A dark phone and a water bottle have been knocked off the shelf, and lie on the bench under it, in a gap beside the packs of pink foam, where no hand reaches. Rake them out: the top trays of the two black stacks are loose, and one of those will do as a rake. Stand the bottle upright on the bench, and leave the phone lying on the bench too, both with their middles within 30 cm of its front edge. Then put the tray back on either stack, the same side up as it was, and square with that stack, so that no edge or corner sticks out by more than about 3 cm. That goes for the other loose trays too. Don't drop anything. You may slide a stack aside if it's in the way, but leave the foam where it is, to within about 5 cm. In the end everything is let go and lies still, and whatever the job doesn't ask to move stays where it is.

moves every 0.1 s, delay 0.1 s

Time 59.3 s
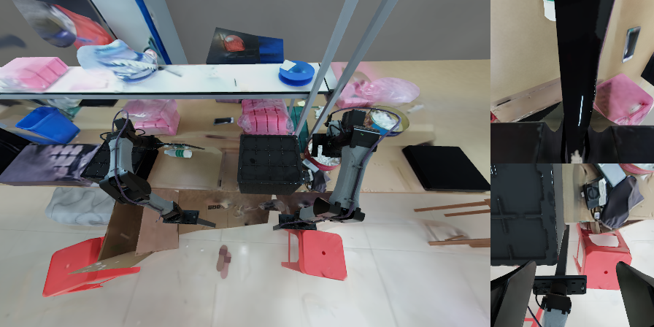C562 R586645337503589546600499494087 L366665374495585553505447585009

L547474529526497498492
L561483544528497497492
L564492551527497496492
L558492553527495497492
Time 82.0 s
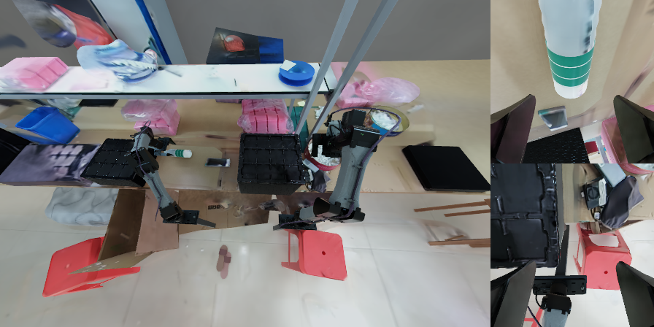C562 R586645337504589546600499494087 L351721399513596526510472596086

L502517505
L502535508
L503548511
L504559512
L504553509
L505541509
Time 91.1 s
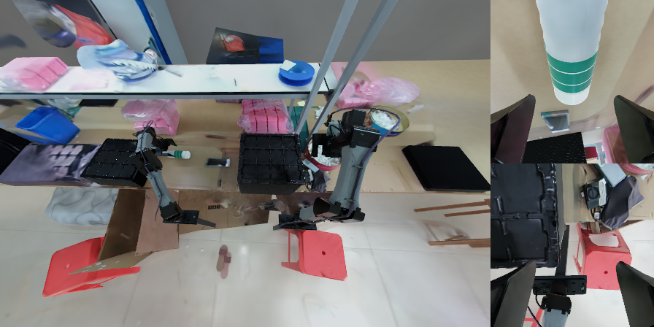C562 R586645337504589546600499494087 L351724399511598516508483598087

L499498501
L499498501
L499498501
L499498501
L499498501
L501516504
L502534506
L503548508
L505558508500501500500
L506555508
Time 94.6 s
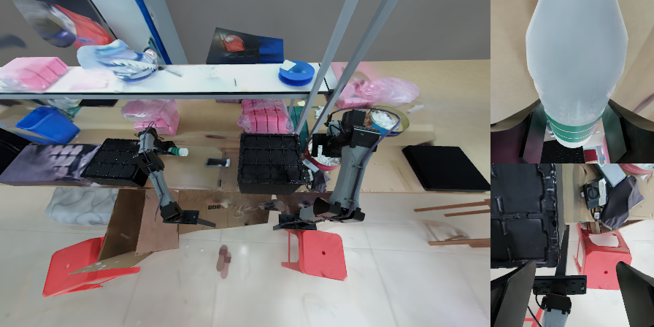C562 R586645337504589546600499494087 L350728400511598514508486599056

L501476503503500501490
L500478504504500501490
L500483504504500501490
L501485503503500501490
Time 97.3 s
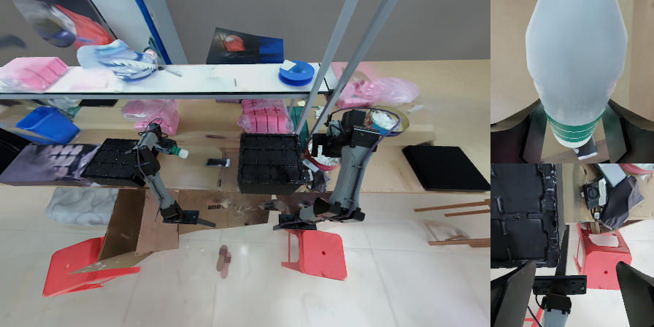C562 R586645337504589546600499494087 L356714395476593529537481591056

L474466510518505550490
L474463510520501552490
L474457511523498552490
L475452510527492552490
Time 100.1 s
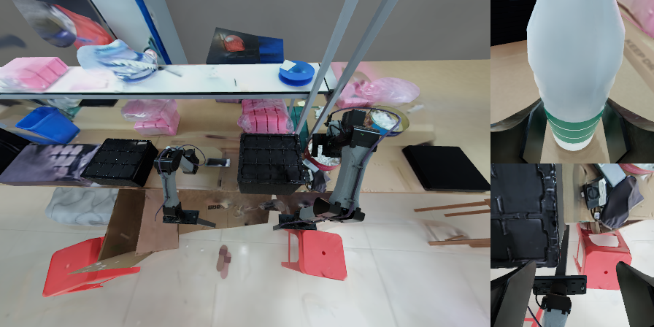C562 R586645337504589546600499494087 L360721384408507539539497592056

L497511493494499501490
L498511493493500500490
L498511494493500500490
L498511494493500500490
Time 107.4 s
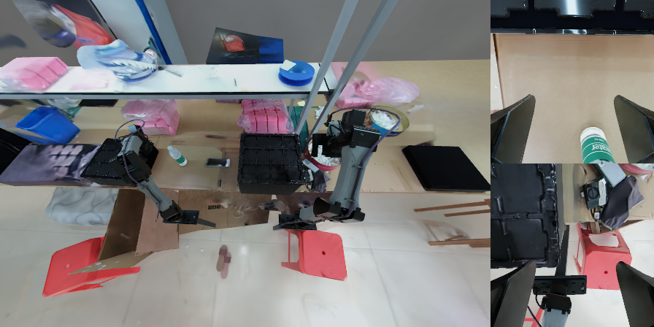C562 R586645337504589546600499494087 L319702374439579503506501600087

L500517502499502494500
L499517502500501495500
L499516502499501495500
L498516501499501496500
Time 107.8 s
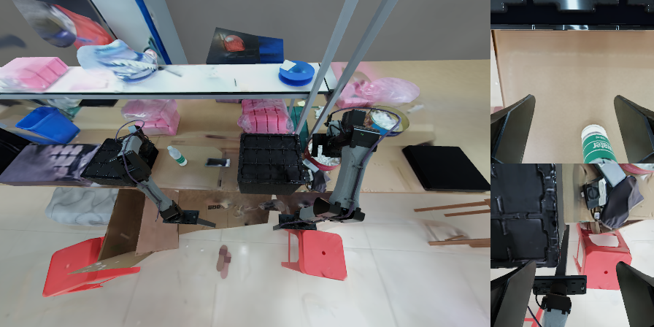C562 R586645337504589546600499494087 L320703374441581503506500600087

L499514500499501497500
L500508499
L500503499
L500502499
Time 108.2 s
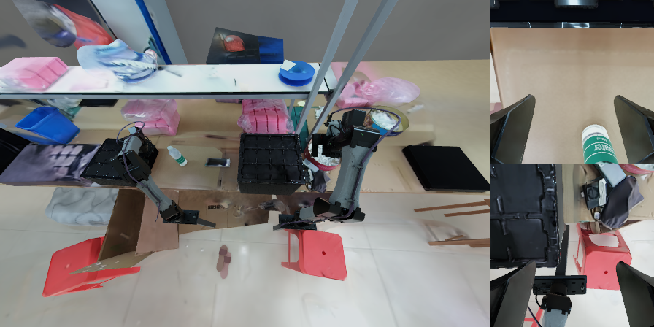C562 R586645337504589546600499494087 L320706374444583503507501600087

L500502499
hold
hold
hold
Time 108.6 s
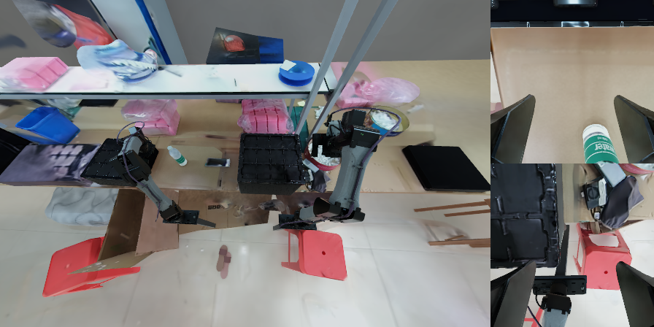C562 R586645337504589546600499494087 L320706374444583503507502600087

hold
hold
L499498502
L499498501
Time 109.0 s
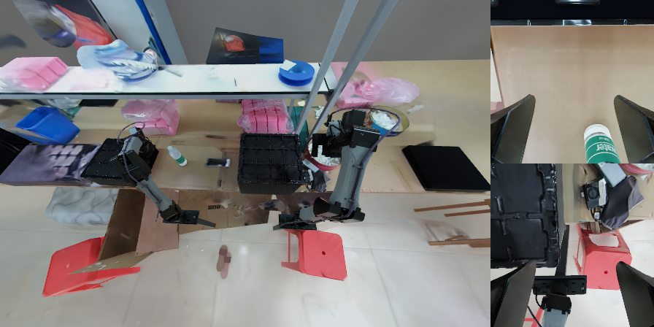C562 R586645337504589546600499494087 L320707374444583503507502600087

hold
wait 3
L489513501
L477527502
L469538503
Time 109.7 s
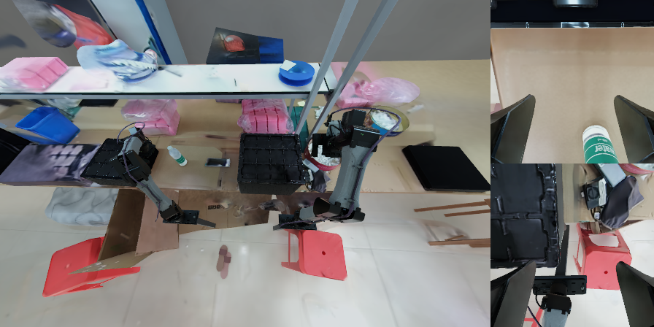C562 R586645337504589546600499494087 L318708374443582504507500600087

L467544503
L473531505
L477514510
L478499514503503500500
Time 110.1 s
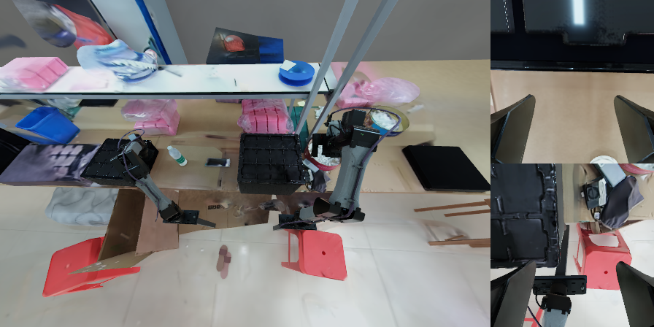C562 R586645337504589546600499494087 L309721371445583498505505600087

L477493516504502501500
L478495513503502500500
L481500507
L489503504
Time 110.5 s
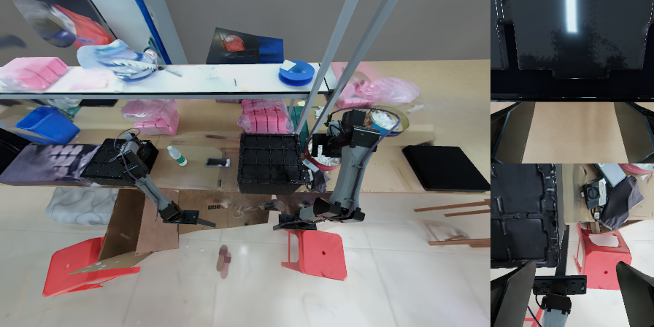C562 R586645337504589546600499494087 L302719375443582503506501600087

L495503501
L511496500
L527490498
L535480497
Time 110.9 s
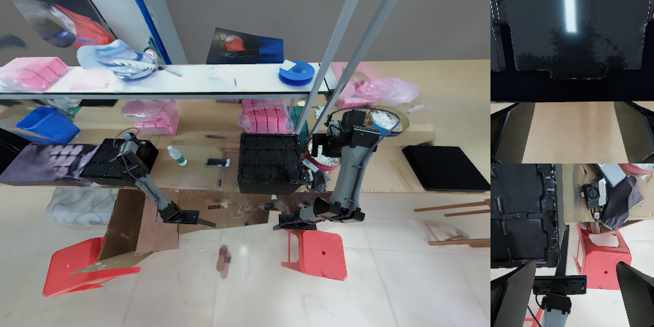C562 R586645337504589546600499494087 L303721374445583501507504600087

L536464499
L527442507505500503500
L520434504504499503500
L515437498502498502500
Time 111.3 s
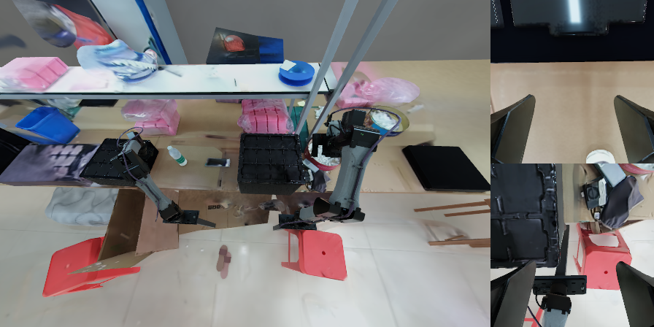C562 R586645337504589546600499494087 L311713375445584504509502600087

L513439495
L512452495
L512463496
L510472497
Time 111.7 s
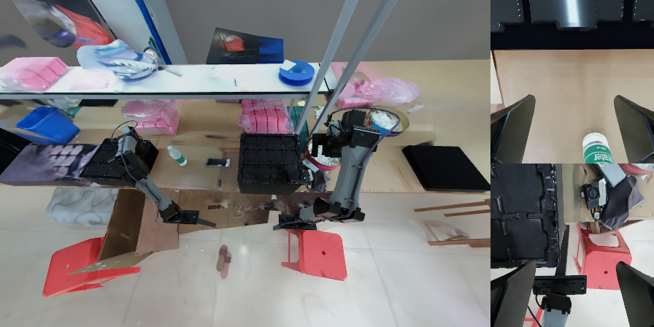C562 R586645337504589546600499494087 L313704374445584503508502600087

L508476498
L506476501502499503500
L506475502502499503500
L504477502503499503500
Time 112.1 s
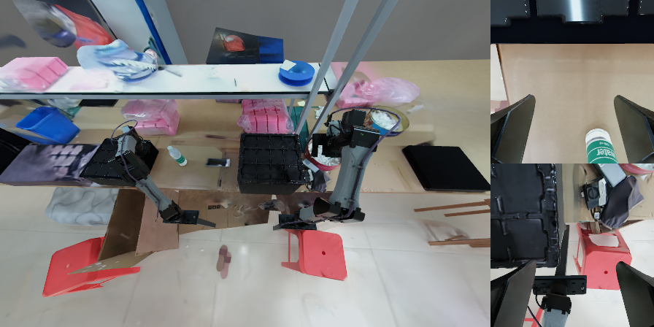C562 R586645337504589546600499494087 L314703374446584501507503600087

L502482502502499503500
L500491499
hold
L500505499
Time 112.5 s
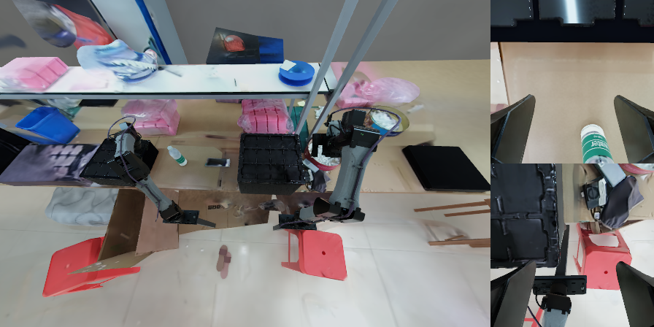C562 R586645337504589546600499494087 L314697374443582503506501600087

L500505500
L500505500
L500505500
L500505501
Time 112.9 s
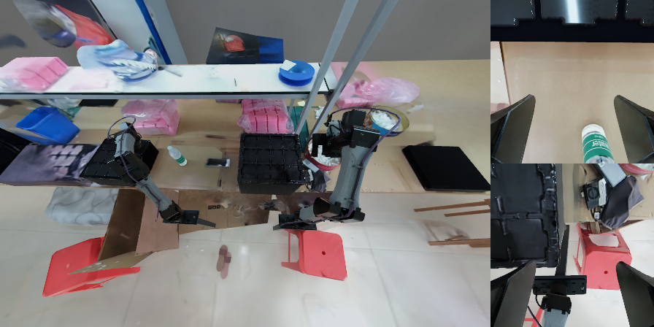C562 R586645337504589546600499494087 L314697374443582503506501600087

L500505500
L500505500
L501505500
L501505500
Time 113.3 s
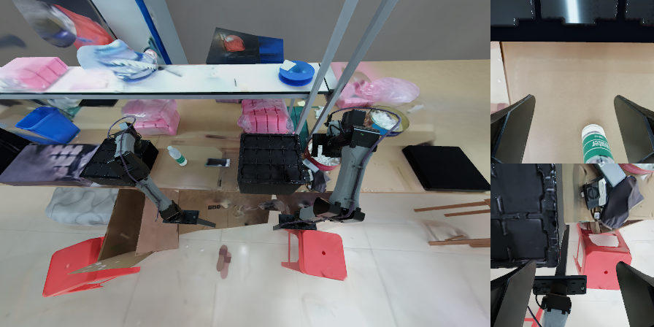C562 R586645337504589546600499494087 L314697374443582503506501600087

L501505499
L501505499
L501505499
L501505499
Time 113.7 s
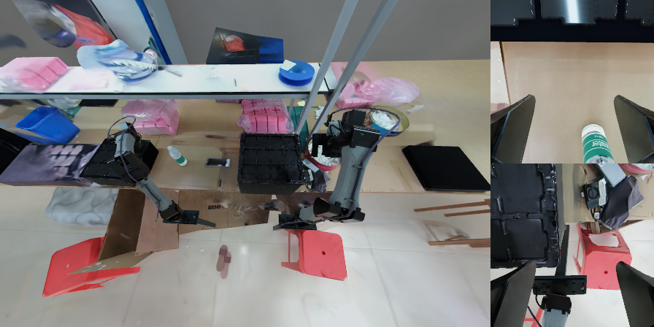C562 R586645337504589546600499494087 L314697374443582503506501600087

L501505499
L501504499
L501504499
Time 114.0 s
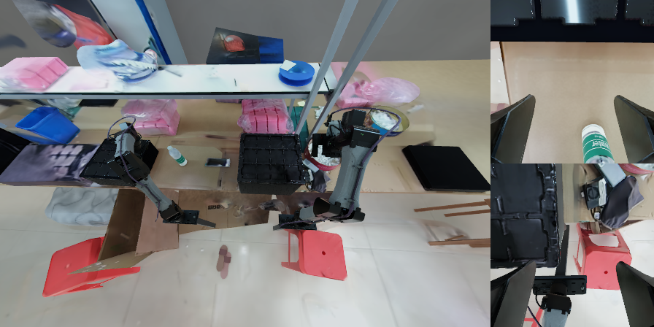C562 R586645337504589546600499494087 L314697374443582503506501600087

L501504499
L501504499
L500504499
done
